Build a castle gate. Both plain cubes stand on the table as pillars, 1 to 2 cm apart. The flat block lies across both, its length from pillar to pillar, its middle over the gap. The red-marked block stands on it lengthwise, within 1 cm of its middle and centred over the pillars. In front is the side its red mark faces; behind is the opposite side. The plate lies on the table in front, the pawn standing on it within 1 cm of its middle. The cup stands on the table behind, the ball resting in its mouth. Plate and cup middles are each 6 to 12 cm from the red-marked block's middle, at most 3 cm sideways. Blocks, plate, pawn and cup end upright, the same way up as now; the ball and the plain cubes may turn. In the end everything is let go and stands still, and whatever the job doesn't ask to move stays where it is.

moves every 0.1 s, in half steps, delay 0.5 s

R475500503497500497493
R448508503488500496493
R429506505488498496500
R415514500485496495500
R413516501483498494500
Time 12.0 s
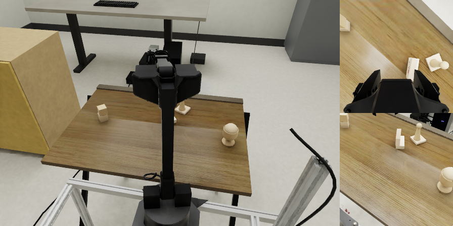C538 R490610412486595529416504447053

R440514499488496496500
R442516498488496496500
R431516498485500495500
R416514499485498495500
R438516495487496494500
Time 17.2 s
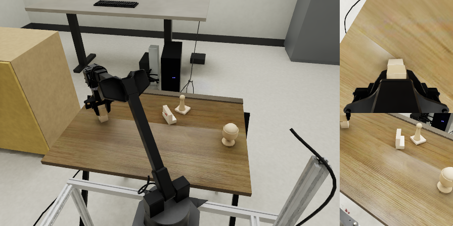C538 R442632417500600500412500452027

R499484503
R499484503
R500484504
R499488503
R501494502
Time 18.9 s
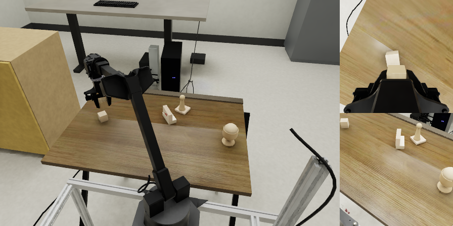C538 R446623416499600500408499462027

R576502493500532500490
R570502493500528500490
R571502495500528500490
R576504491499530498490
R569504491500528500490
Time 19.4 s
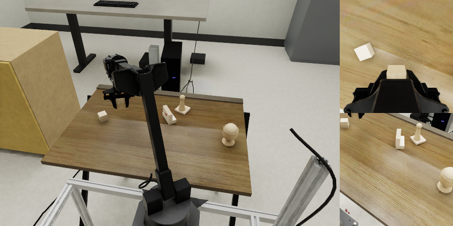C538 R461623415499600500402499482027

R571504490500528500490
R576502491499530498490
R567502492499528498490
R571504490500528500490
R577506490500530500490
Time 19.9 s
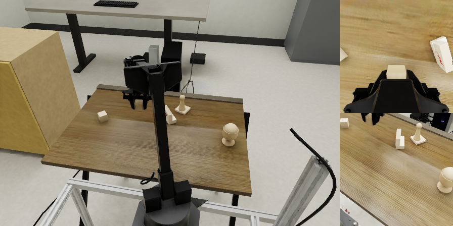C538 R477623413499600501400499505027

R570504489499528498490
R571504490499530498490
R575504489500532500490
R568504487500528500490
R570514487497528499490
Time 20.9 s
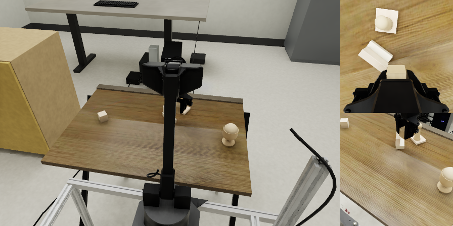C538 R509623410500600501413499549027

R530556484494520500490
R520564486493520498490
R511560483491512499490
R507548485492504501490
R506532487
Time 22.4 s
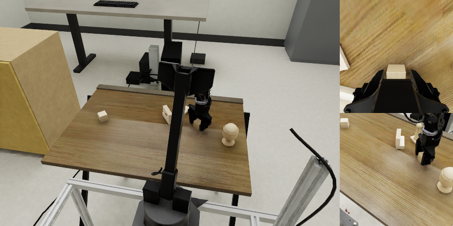C538 R526639408500600501434499575041

R490422512506500498505
R477408519510498498505
R456426519508498499500
R435446520506500500500
R442464515
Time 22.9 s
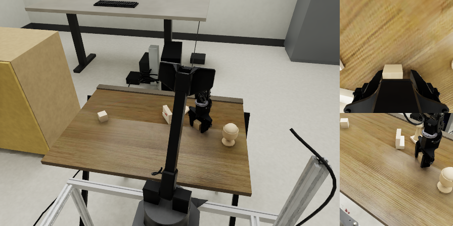C538 R527639406499600498435501576041

R437476515506496500500
R428484514
R422484514504498499500
R419490511
R419494511500498500500
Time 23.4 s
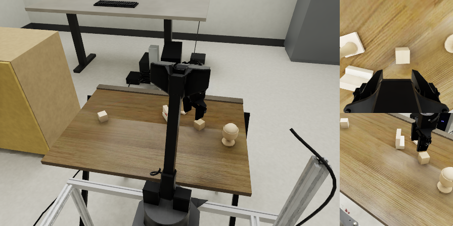C538 R520625407499600499437500578045

R419498511
R419494513
R417498512500498500500
R419496511
R418496509502496499500
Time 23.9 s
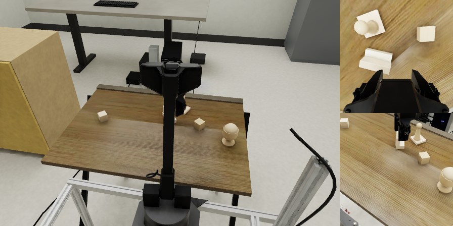C538 R503624410500600500440499580045

R418498509501498497500
R418498509
R417498507500498500500
R417498507
R417498507500498500500
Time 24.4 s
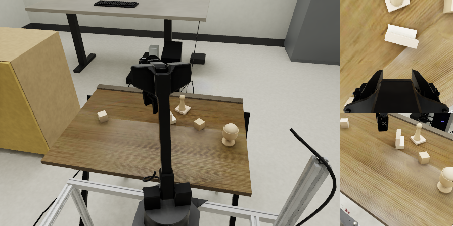C538 R485623412499600501442498582045

R417500507
R417500506500498500500
R420500504
R448500503
R454500502503498501500
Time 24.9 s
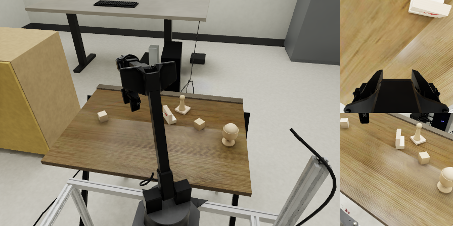C538 R467623415499600501445499583045

R454500502
R454502502
R457502499500498500500
R465500498
R475504501
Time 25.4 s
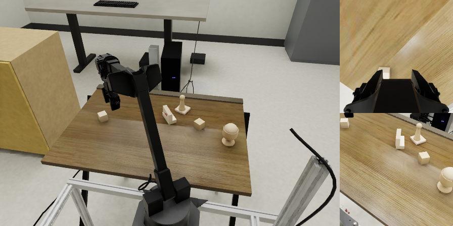C538 R452623417499600501445499584045

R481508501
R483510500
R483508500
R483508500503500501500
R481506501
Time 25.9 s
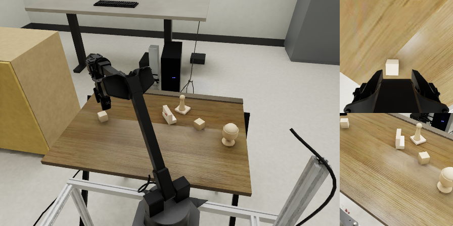C538 R444624418499600501447499585045

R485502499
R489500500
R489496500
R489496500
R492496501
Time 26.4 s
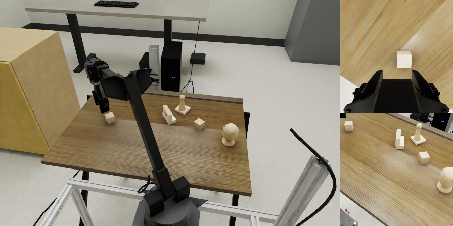C538 R442627418499600499447500585045

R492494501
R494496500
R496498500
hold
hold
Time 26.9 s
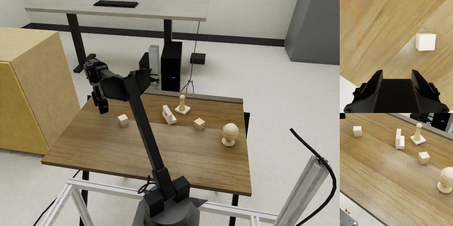C538 R442628418499600500447500585045

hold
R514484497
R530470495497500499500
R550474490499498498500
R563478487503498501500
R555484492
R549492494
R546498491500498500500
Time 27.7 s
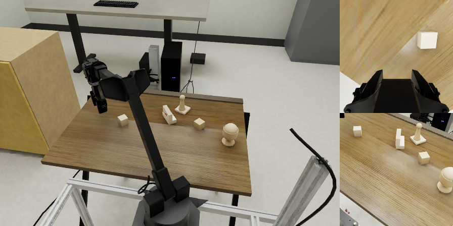C538 R441627418499600501447499585045

R543498488
R540496493
R535496496
R525496497
R518502496
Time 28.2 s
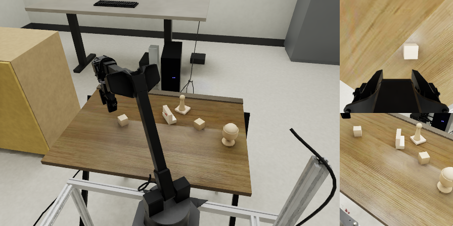C538 R451624415499600501445498583045

R516506498
R518508496
R518510496
R518510496
R516504498
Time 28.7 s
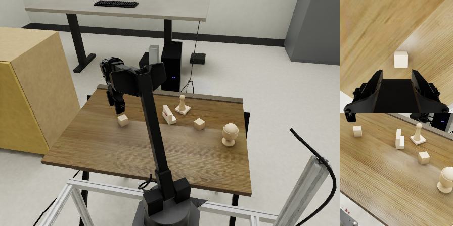C538 R457625414499600501445499583045

R514500497
R511498500
R510496498
R510496498
R508496499
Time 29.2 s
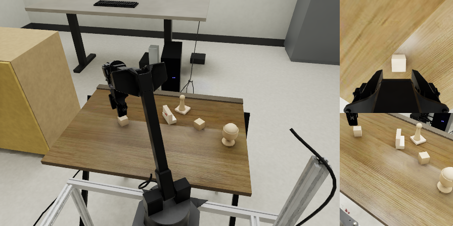C538 R458627413499600501445499583045

R506496500
R506500498
hold
hold
hold
hold
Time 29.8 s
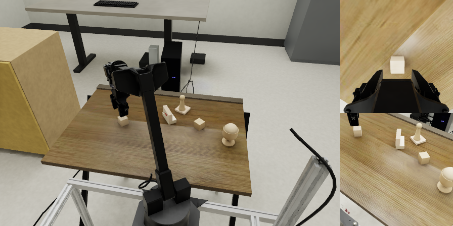C538 R459627413499600501445499583045

R499518498498500501500
R499538496494500502500
R500546494494500500500
R502550495
R502550493493500498500
R499548492494500500500
R500536494
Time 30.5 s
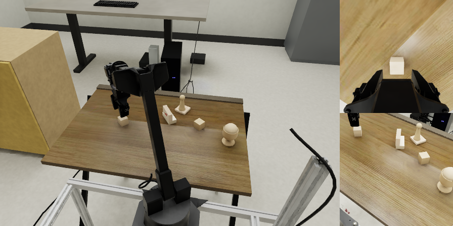C538 R460628413499600502444498583045

R500526496
R499518498497502499471
R499514496497502499471
R500510496496500501484
R499510496496500501490
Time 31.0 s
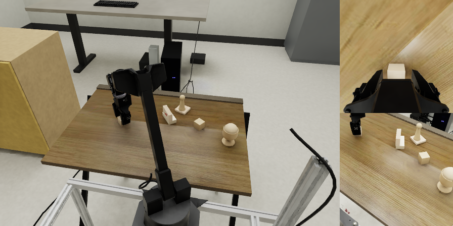C538 R460637413499600501443499582045

R499510496497502499490
R499510498497502499490
R499492503500500500490
R496474508503500501490
R499464509
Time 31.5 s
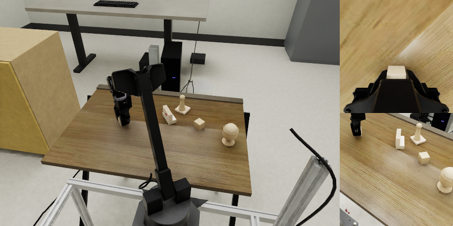C538 R460639413499600500443499582027

R498456507504502500490
R497464510507502502490
R497474510506500504490
R498484505
R498486505
R496484506
R496484506
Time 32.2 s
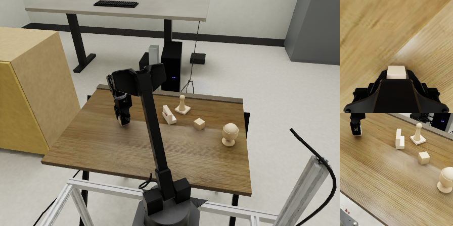C538 R460637412500600499443501582027

R498488505
R499494503
hold
hold
hold
hold
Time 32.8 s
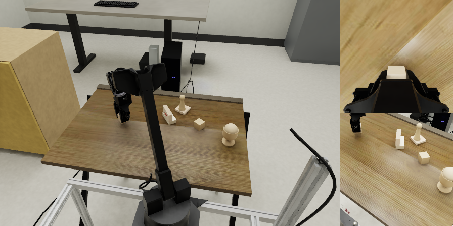C538 R460635413499600501443499582027

R504480500
R509462501500498500490
R532454501
R552454497500498500490
R570472499499498498490
R577488501
R573496501500502500490
R573500501
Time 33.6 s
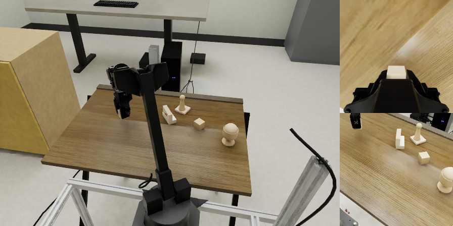C538 R462629413499600501442499582027

R574502498500500500490
R574504498
R574506498498500501490
R574506498
R572506499
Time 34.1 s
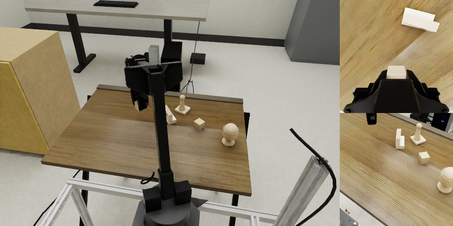C538 R478622414499600502440498580027

R575508500500502500490
R575510502500500500490
R574510502
R573508501498500501490
R575506500
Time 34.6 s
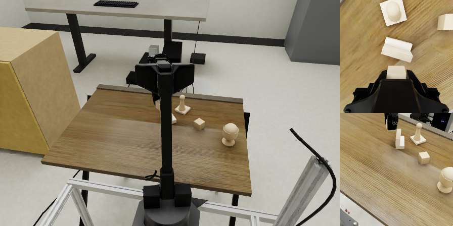C538 R496622414499600501438499578027

R572510499497500499490
R574518498
R574522498
R566524499496500501490
R552542497
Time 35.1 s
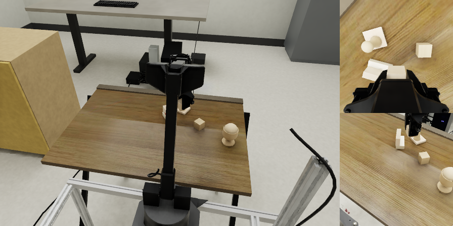C538 R514622414500600502436498577027

R545560500
R521574494
R505580490494498502490
R496562489493498503490
R493552488493500503490
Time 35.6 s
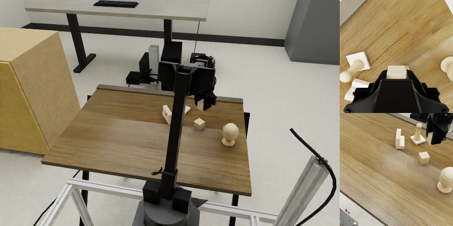C538 R531624415500600502435499576027

R496536491
R495526491
R495520491496500501515
R495516493496500501515
R497516493496500501510
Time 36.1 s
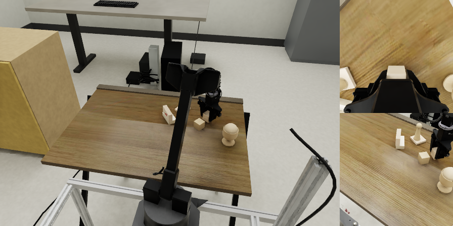C538 R536636415500600502434499575027

R495516493
R495516493
R496512495
R499506496
R501472504
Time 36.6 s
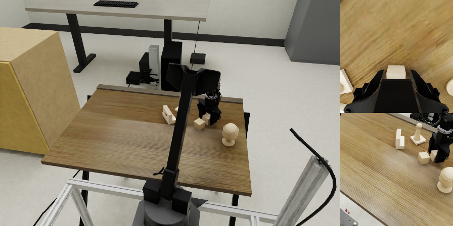C538 R535639415500600502434499575040

R503440507504500499500
R496426512506486498500
R489418517509472496500
R480430516509468496493
R474444510506466498493
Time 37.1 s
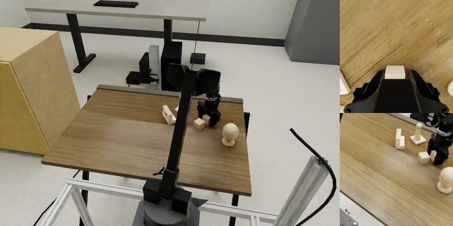C538 R535640414499600499434500575041

R460458508502462499500
R453466507503462501500
R451472506504462500500
R448476504504464499500
R448480504502464499500
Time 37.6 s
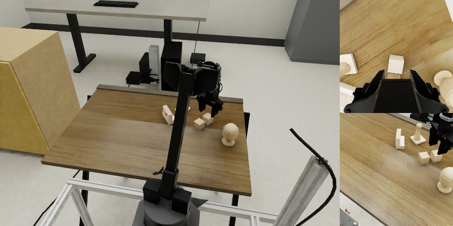C538 R534628414500600499423500564037

R445486501500462500500
R445490501500462500500
R445490501500462500500
R446492503503462501500
R445492508504462500500
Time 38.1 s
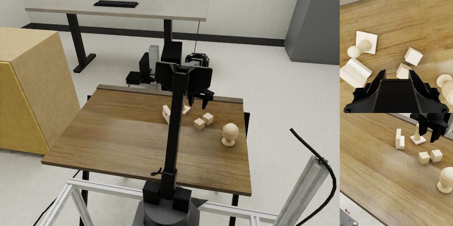C538 R524622415500600501407500536035

R447492507504462500500
R448492504504464500500
R465492503504478499500
R473500502502482499500
R477508500500482500500
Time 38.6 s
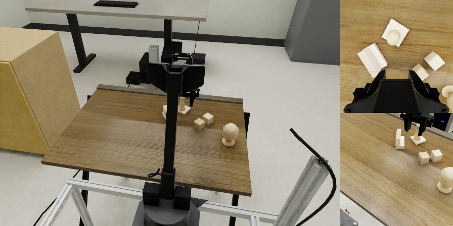C538 R512622416500600500400500504035

R478508500500484500500
R478508500500484500500
R481508501500486500500
R485510499500486500500
R489514500500486500500
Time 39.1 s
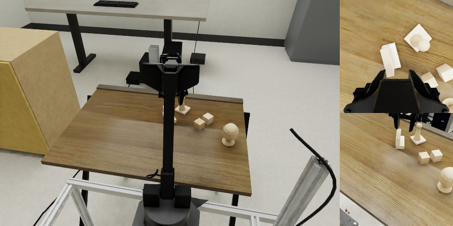C538 R504622417500600501402500482035

R491516499498486501500
R493510498500492500500
R493504498
R493502498
R494500500
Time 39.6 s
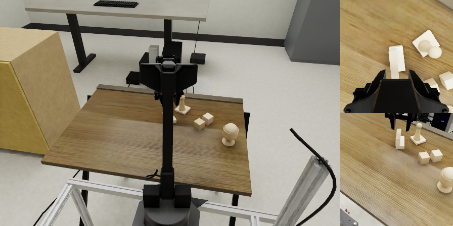C538 R501624417500600501404501471035

R494500500
hold
hold
hold
hold
